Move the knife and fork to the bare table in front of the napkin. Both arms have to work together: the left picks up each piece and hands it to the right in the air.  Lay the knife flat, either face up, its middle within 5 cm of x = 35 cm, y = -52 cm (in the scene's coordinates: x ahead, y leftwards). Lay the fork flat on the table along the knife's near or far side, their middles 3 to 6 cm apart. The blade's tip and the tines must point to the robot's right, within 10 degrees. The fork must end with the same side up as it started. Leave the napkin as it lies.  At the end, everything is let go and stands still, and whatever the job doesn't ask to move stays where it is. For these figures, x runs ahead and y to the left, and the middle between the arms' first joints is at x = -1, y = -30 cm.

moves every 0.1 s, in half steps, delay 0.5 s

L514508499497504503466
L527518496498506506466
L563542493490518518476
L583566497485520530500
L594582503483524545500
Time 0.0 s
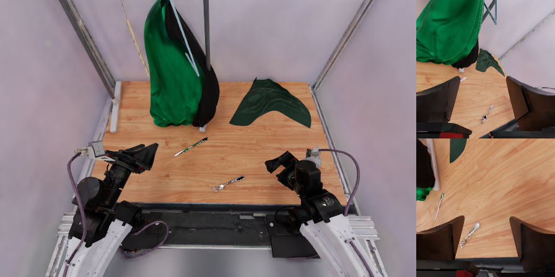C560 R565688328492558581576556467086 L450638328534488593569436466086

L596588507483528554500
L593582508487534559500
L601572499489546559500
L614558486494560557500
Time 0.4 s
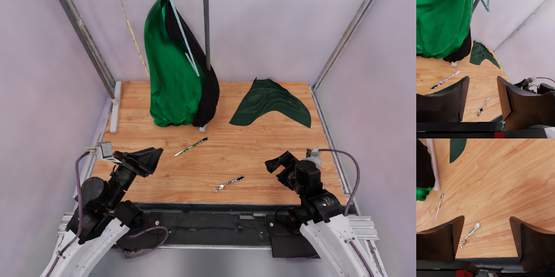C560 R565688328492558581576556467086 L459641325547492588566437459052

L620540481496568551500
L623536481501572548500
L623538481504572548500
L625548482507572548500
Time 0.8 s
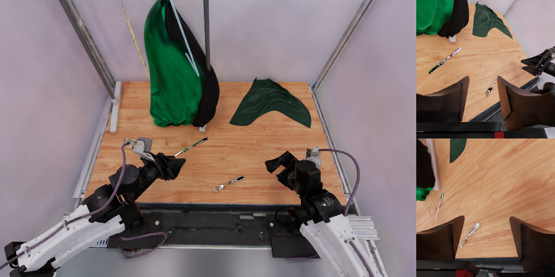C560 R565688328492558581576556467086 L474660326558523578577452457052

L624556484510570547500
L616558490512562539500
L606562492514554533500
L588552495513540519500
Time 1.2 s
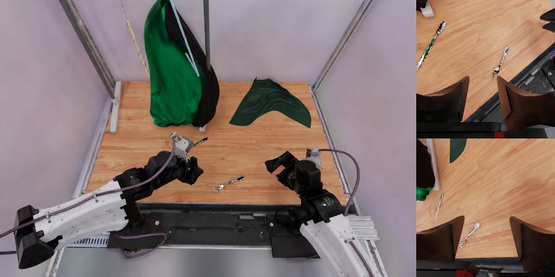C560 R565688328492558581576556467086 L490676323564554554574473438052

L578540500512530507500
L563516506511518496500
L555500510511510491500
L546482510509506486500
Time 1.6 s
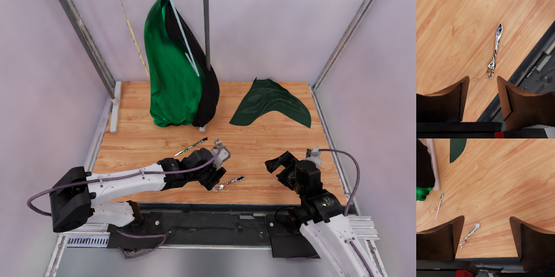C560 R565688328492558581576556467086 L507691320559574532556491418052

L541474511509506486500
L533472510507504488500
L531472510506504490500
L528474510505504491500
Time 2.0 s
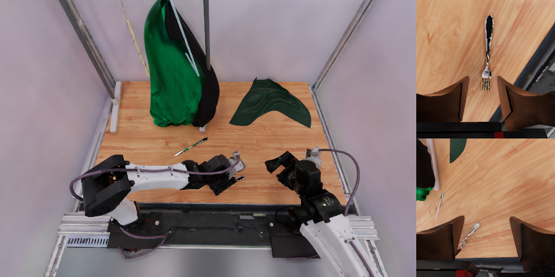C560 R565688328492558581576556467086 L514703318553581525545498411052

L528474508505504491500
L526476509505504491500
L525478508506504492500
L525478508506504492500
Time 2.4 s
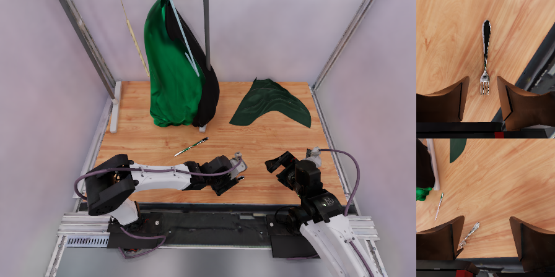C560 R565688328492558581576556467086 L516703318555579525544498410052

L524478509506504492500
L525478508505504491500
L525478508505504491500
L525478508505504491500
L525478508504502493500
L522478508505502494500
L520480507505502494500
L517484504504502495500
L516486503504504495500
L516486503504504495500
L516486503502504494500
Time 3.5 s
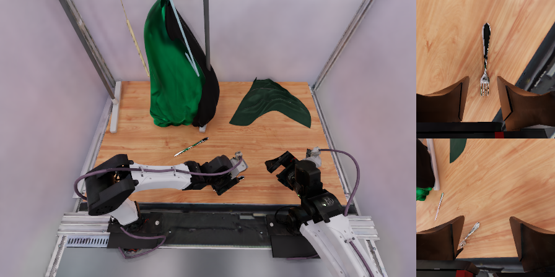C560 R565688328492558581576556467086 L517702319556579526544498410052

L516486503502502494500
L515486504502502494500
L515486504504502495500
L515486504
L515486504
L516492503
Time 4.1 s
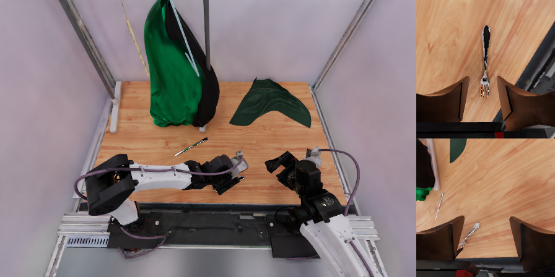C560 R565688328492558581576556467086 L517702319557578526543499410052

L517498504502502494500
L519502503
L516506503
L514508502
L513508500
L510512501
L508514499
L507514498
L505518497
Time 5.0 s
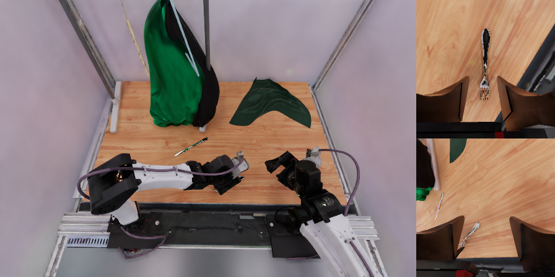C560 R565688328492558581576556467086 L519703320558577526543499410052

L504520495
L501520496
L500524494
L497526495
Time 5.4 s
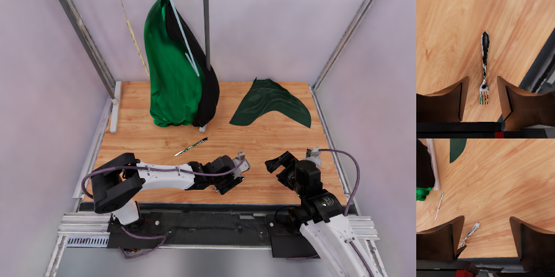C560 R565688328492558581576556467086 L520704320559577527543499410052

L495526493
L491526492
L491526492
L491524492
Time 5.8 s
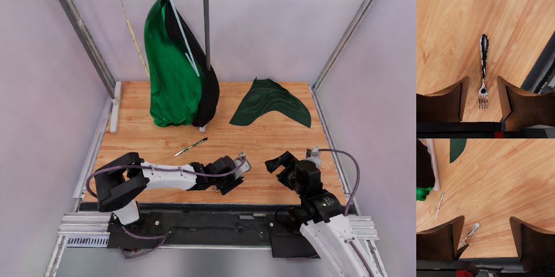C560 R565688328492558581576556467086 L522705320559576527543499410052

L489526491
L486526491
L486526491
L486526491
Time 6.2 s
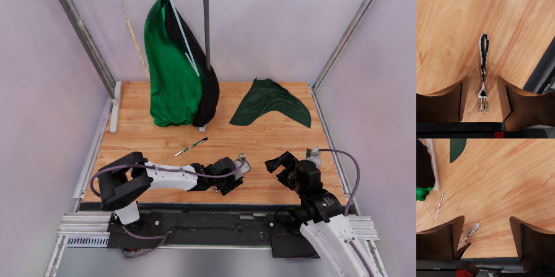C560 R565688328492558581576556467086 L522708320559576527543499410052

L485528490
L500500500500500500500
L500500500500500500500
hold
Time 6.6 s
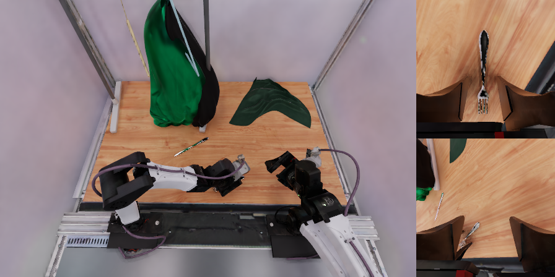C560 R565688328492558581576556467086 L521710320560576527543499410052

hold
R500500500500500500464 L498502499499500502460
R500500500500500500464 L498504499499500502460
R500500500500500500475 L498504499499500502460
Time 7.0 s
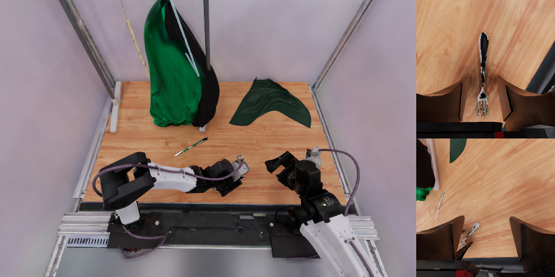C560 R565688328492558581576556467086 L522710320561574528543498410052

L498504499499500502484
L498504499499500502485
L497504500499500502485
R497498510496500499500
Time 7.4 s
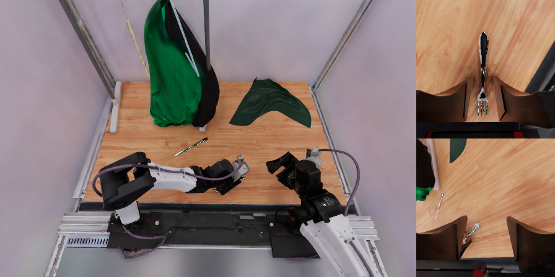C560 R565688328492558581576556467063 L522710320561574528543498410028

R493498520493500499500
R482494550479502498500
R471476578471504497500
R458454606463506500500 L499484502
R451444621460508501500 L497466503
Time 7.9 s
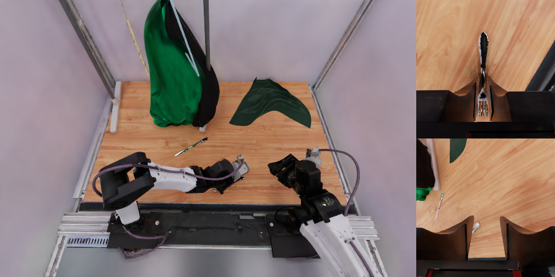C560 R565688328492558581576556467050 L522710320561574527543498410016

R446450617455510504500 L498426527500482503490
R447464597444510505500 L496386551500466500490
R447480573434512507500 L498372590503450497490
R445492556425512508500 L490378620505436494490
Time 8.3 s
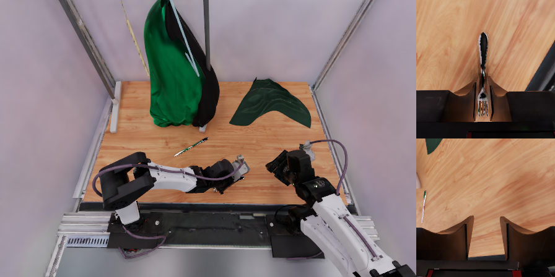C560 R564694331496575566578543456050 L522710320561574527543498410016

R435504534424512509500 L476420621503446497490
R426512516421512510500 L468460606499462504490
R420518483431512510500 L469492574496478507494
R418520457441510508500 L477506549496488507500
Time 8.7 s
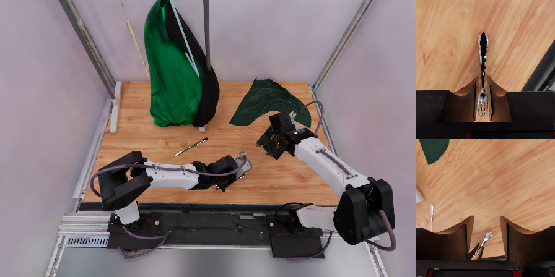C560 R556689352499589545577529444050 L523703323558576529547498412016

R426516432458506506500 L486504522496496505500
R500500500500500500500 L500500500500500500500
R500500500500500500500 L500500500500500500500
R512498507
